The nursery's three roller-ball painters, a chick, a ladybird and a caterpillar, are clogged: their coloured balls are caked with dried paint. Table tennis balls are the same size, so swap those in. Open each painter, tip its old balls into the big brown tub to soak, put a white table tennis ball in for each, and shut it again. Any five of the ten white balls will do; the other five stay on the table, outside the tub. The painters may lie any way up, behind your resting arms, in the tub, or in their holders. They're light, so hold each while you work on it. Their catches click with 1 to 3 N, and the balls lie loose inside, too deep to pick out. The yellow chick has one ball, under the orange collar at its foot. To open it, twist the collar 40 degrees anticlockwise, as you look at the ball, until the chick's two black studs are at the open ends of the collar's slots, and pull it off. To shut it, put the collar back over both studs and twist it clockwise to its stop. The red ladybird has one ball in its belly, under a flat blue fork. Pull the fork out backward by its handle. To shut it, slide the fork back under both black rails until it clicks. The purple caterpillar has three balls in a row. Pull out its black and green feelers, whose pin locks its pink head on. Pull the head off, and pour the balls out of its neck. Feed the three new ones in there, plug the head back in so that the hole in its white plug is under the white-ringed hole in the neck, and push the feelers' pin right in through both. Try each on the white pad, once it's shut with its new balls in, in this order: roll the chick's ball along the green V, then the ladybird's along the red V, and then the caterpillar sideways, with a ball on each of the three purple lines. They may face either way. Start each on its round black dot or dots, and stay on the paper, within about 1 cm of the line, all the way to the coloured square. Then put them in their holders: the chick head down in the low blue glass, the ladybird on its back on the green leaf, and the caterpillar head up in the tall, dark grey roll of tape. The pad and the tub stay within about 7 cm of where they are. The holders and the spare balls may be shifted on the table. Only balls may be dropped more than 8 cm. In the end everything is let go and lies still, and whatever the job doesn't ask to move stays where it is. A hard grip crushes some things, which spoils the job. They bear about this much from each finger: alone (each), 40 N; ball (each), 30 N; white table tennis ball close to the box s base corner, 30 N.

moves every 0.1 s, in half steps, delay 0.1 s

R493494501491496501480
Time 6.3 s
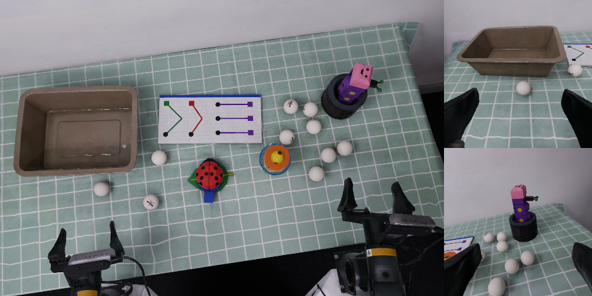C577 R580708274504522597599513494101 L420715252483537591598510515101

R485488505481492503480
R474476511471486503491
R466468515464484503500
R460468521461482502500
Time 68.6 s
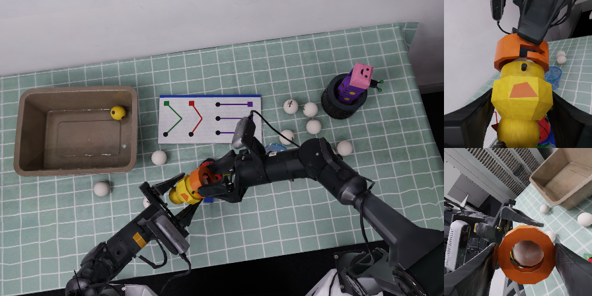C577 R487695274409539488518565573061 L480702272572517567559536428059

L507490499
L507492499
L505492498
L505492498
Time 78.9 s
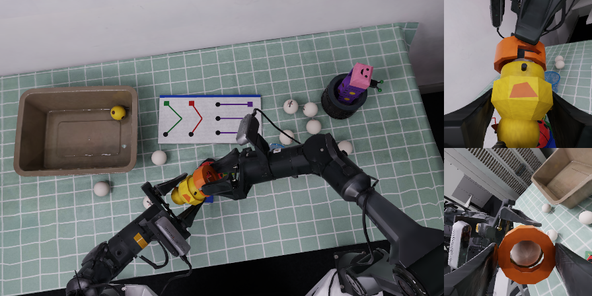C577 R489693275408538486517568571061 L482700271574514566558537427059

R503502497 L494508504
R503502497 L494508504
R501502496 L495508502
R501502496 L497508503
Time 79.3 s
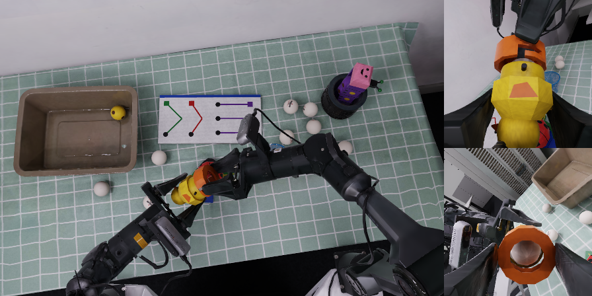C577 R489693275408537485516568571061 L482700271574514566558537427059

R501502496 L497506501
R501504498 L497506501
L497506501
L497504501
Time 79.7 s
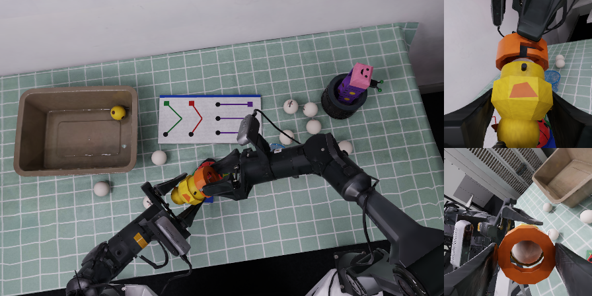C577 R489694274409537485516569571061 L481701272573515566558537428059

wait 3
R500500500501502498490
hold
R499500502501502496490
hold
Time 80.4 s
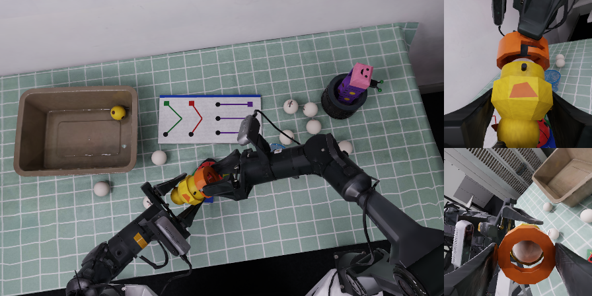C577 R489693274408537485517570570061 L481701271573515566558537428059

R497502501
R497502501
R494502500
R494502498
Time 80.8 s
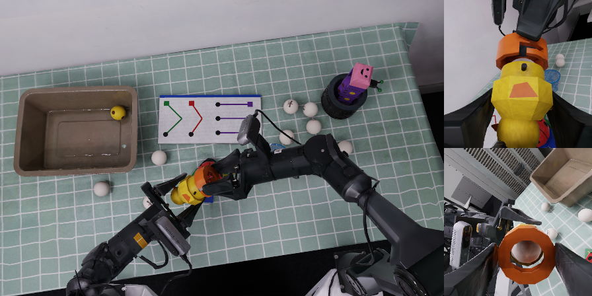C577 R489694275409538486518569570061 L481701271573515566558537428059

R493504497
R490506498
R486510497
R488508497
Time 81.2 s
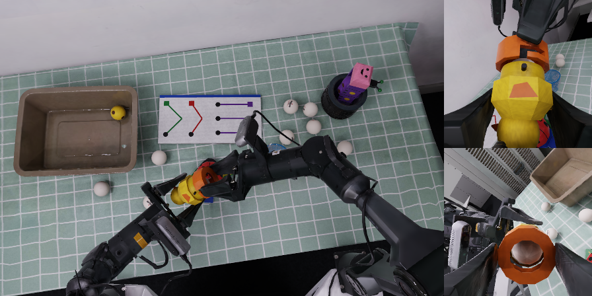C577 R488694274409539486518568571061 L481701271573515566558537428059

R488510497
R484514496
R486512497
R483514493 L504496500
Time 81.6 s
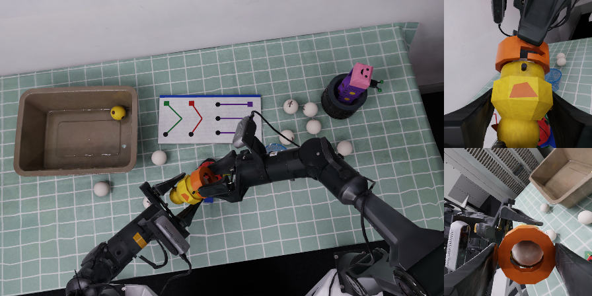C577 R487695274409540488519567572061 L480702272572516567559536428059

R500500500500500500490 L505494498
R500500500 L505492498
L507492499
L505492498
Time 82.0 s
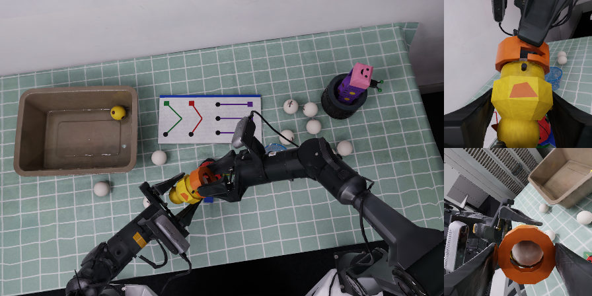C577 R487695274409540488520567572061 L480702272572516568559536428059

R503496497497498501490 L505492498
R509492499497496503490 L505492498
R512490496494496504490 L505492498
R514486497494494504490 L503496499
R510490497497496503490
R505494498 L495506502
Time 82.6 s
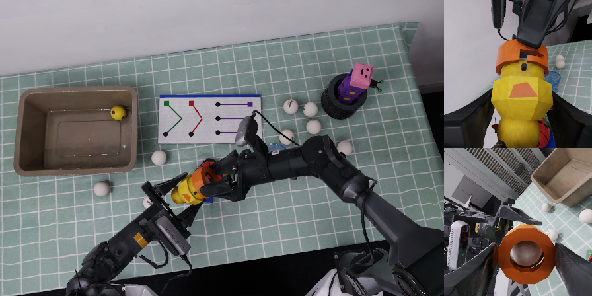C577 R489694274409538485517569570061 L482700271574514566558537427059

R503494499 L495506502
R503494499 L495506502
R501494498 L495506502
R501496498 L495506502
R501496498 L495506502
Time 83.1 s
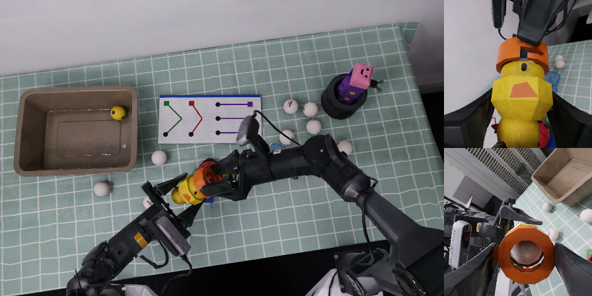C577 R489694274408537485517569570061 L482700272574514566558537427059

L496504500
L497504501
hold
hold
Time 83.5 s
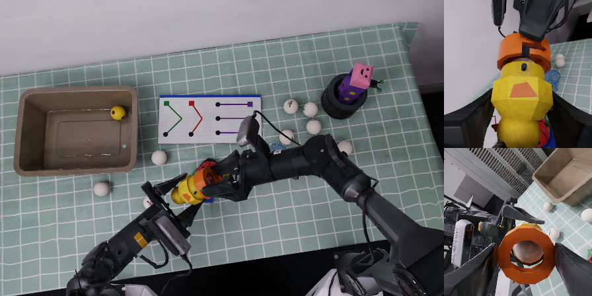C577 R489694274409537484516569570061 L481701272573515566558537428059

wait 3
R503500503
R504500506501502496490
R504500506
R503502503
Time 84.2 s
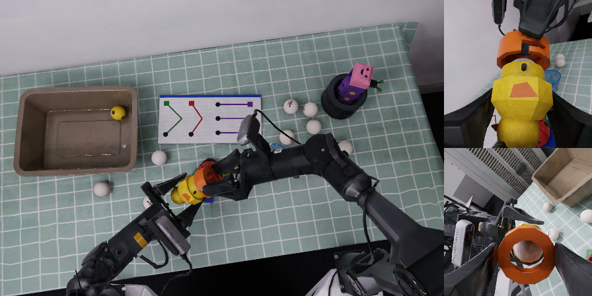C577 R489693274409538485517569571061 L481701272573515567559536428059

R500502504
R500502504
R500502504
R500502504
R499502504
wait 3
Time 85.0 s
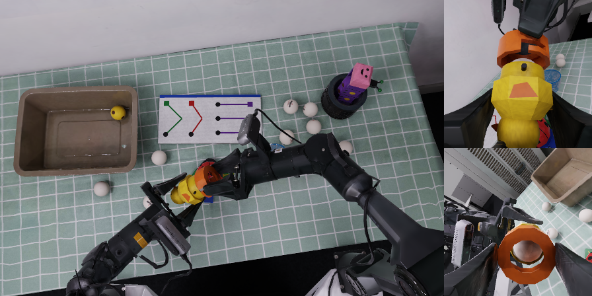C577 R490693275409539485518568571061 L481701272573515567559537428059

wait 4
R501502498
R502502501
hold
hold
R501504498
R501504498
R499506497
R497506497
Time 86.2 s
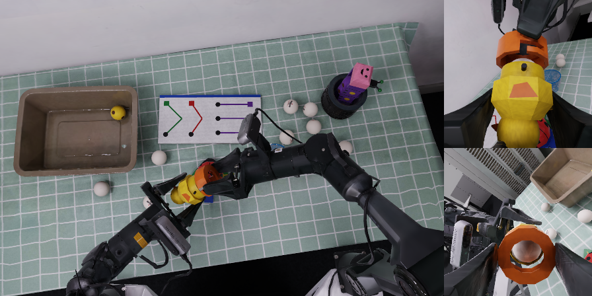C577 R490693275409539486518568571061 L481701272573515567559537428059

R495508496
R493508497
R493510497
R493510497
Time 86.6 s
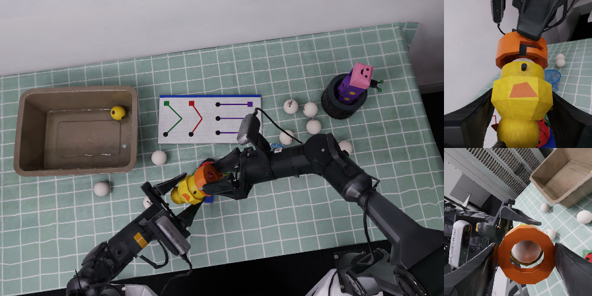C577 R489694275409539486518567572061 L481701272573515567559537428059

R489514496
R487516495
R490514494
R490516494
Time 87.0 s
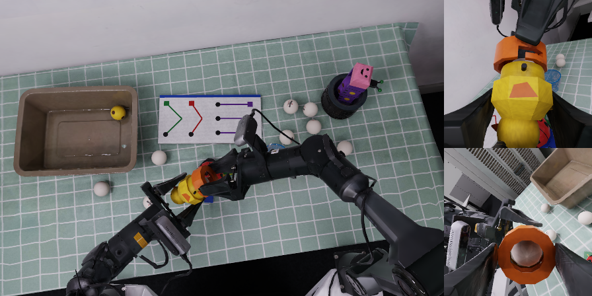C577 R488694275409539486518567572061 L481701272573515567559536428059

R486518492
R486518492
R500500500500500500490 L503494499
R500500500 L505492498
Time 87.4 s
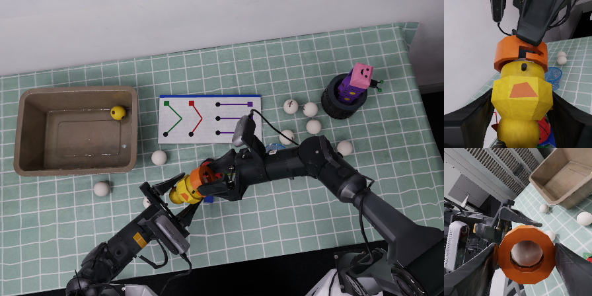C577 R487695275409539487518566573061 L480702272572517568559536428059

L505492498
L505492498
R503496497 L505492498
R508492497496498500490 L505492498
R513490494493498501490 L505492498
R517486496493498501490 L503494499
R512490496
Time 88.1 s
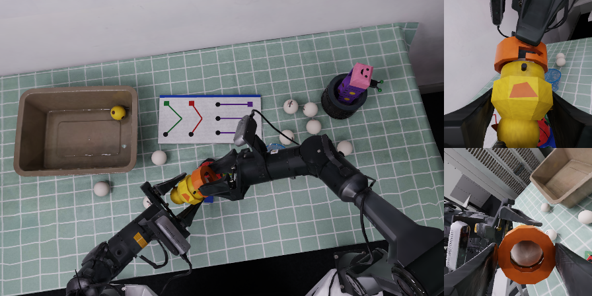C577 R488694275409538486518568571061 L481701272573514566558537428059

R508492497 L496504500
R503494497 L495508502
R501494496 L495508502
R501492496 L495506502
R501492496 L495506502
R501494496 L496506500
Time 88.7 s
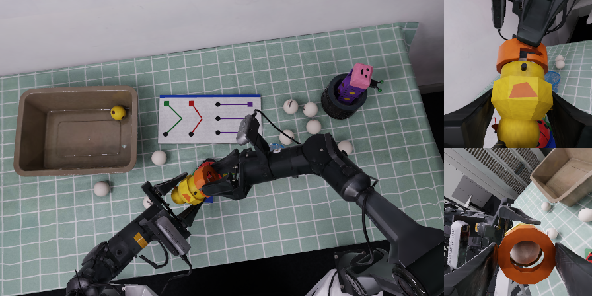C577 R489694275409538485518569570061 L482700272574514566558537427059

R501496498 L496506500
L497504501
L497504501
hold
